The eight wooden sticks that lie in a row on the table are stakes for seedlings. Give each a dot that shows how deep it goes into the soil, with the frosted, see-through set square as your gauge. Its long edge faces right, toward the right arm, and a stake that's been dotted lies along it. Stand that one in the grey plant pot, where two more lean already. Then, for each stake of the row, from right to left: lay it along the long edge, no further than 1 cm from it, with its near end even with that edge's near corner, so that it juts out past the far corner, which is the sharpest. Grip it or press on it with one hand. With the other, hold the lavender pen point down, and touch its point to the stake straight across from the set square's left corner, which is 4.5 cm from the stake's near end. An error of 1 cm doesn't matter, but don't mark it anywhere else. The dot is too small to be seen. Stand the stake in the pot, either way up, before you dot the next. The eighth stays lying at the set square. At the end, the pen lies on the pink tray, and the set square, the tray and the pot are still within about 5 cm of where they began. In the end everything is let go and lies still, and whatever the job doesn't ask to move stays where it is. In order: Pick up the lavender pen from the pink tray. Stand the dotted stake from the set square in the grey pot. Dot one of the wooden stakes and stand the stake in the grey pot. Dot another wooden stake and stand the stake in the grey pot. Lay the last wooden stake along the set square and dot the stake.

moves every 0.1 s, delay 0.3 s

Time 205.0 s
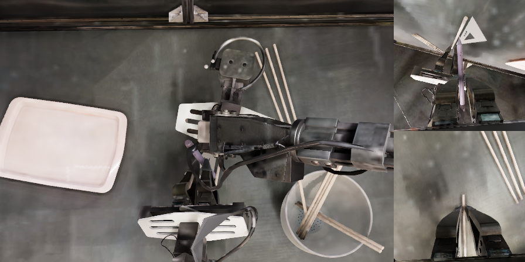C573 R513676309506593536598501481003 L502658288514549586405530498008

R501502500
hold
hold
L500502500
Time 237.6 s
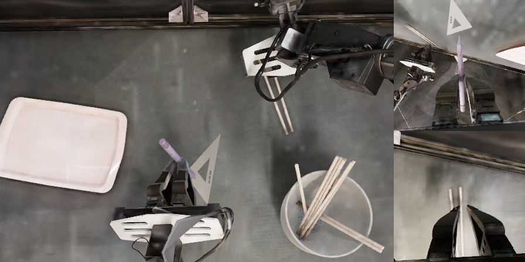C573 R537674338494594534597499522010 L493652287513550586405530497008

R495497508
R495497507
R496498506
R497498505
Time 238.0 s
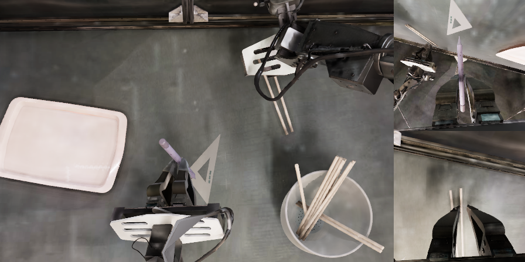C573 R536674338493594534597499523010 L493652287513550586405530497008

R499499503
R498499502
hold
hold
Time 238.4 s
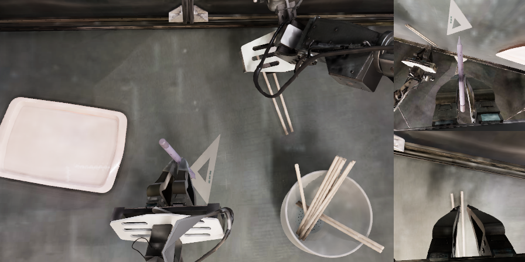C573 R535674340491593535597501522010 L493652287513550586405530497008

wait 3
R501502501
R500506500
R500508501
R501509501
R501507501
R501505500
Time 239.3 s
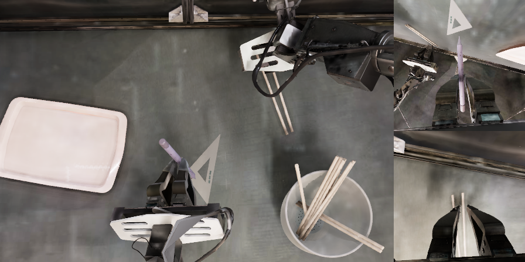C573 R535675340491593535598501522010 L493652287513550586405530497008

hold
hold
hold
hold
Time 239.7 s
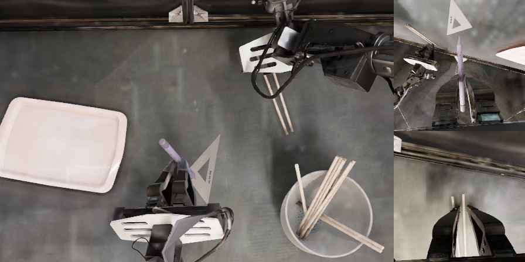C573 R535676341491593535598501522010 L493652287513550586405530497008

R502502499
hold
hold
hold
R502501499
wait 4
R501500500499500499490
R501501500499500499490
hold
hold
R499490498
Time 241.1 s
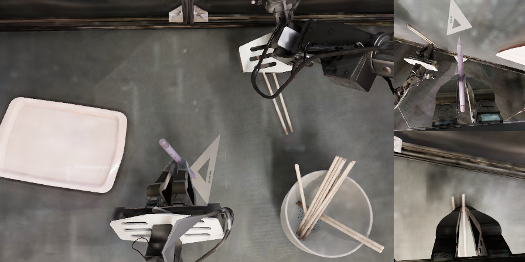C573 R535676341491593536598501522003 L493652287513550586405530497008

R497479496500501500497
R490477485501506501497
R479477474502509502497
R474480472503508502497
R471482469503507502497 L503502501
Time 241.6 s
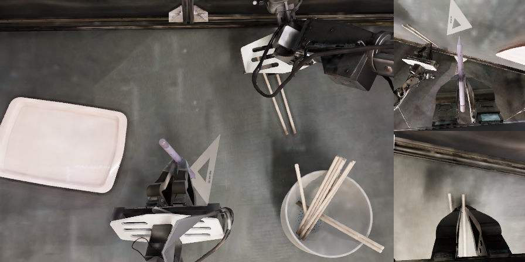C573 R536676339494594533598499521003 L493652287513550586405530497008

R471484469503509503497 L505503500
R472485469503510503497 L506503502
R470486467503510502497 L509505502
R473488468503510502497 L510507503
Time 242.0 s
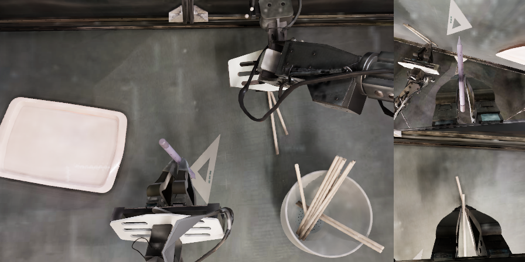C573 R531673329500594534600498505003 L494652287513550586405530497008

R475492470502508501497 L510508503
R480494477502505501497 L507507504
R482499484501504501497 L507507505
R483503489501503501497 L508506504
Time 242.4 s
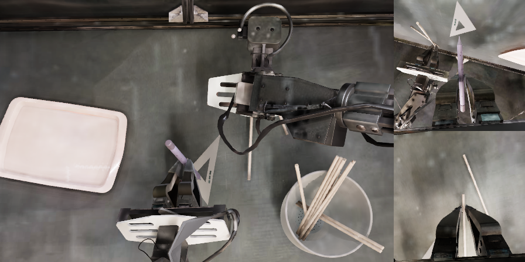C573 R524671317504593535600500491003 L496653287514550586405531498008

R484503491501502502497 L508506504
R485503491501502502497 L507505503
R486501492 L506505503
R486500493 L506505504
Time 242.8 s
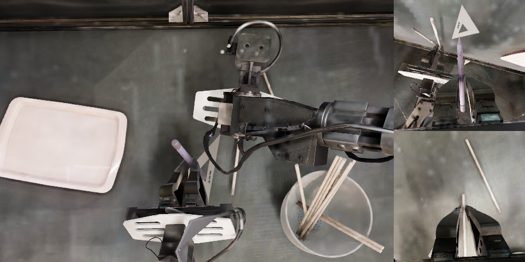C573 R520672312506593535599499485003 L498654287514550586405531498008

R488499494502501501497 L505505503
R487499494 L505505504
R488499494 L506505503
R489498496 L505504503
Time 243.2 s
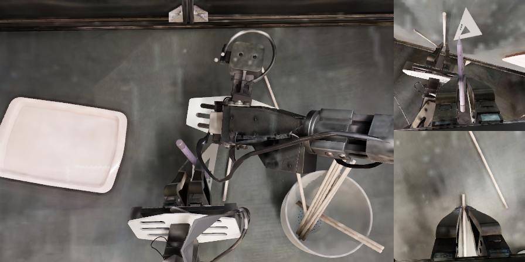C573 R518674310507593535598499482003 L499654288514550586405531498008

R491496497 L503503503
R492495498 L502503503
R493494498 L502503503
R493495498 L502503502
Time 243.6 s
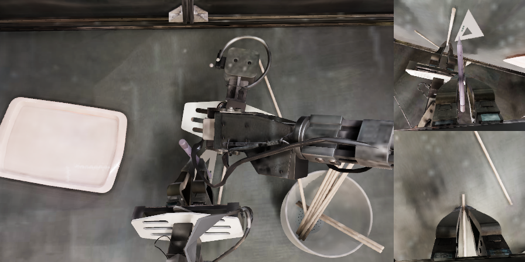C573 R516676309508593535598499481003 L500655288514550586405531498008

R494495498 L501502501
R496496498
R498497500
R499498501
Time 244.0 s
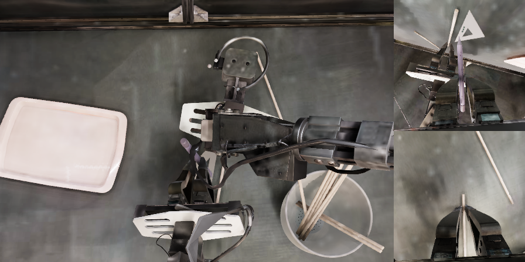C573 R515675308507593536598499481003 L501656289514550586405530497008

hold
hold
R499498500
R500498501
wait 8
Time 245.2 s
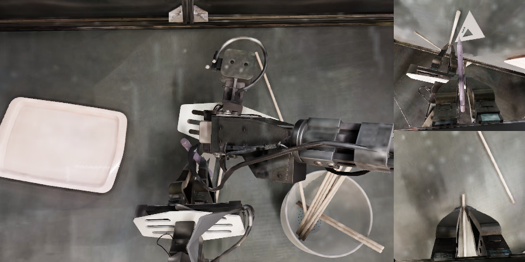C573 R514675308507593536598500482003 L501656289514550586405530498008

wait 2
R499504500
R497507500
R497507501
R498508500 L502501500
R499510500 L505503499
R499509500 L504504499
R500509499 L503505500
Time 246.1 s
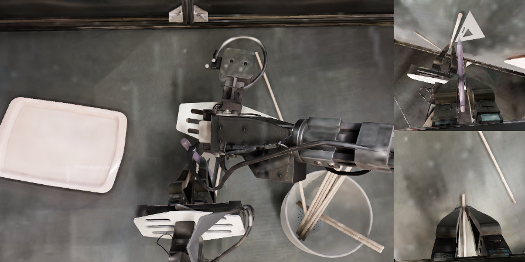C573 R514674308506593537598501481003 L501656289514550586405530498008

R500508499 L502507500
R500508499 L501505500
R500508499 L501503500
R500508499
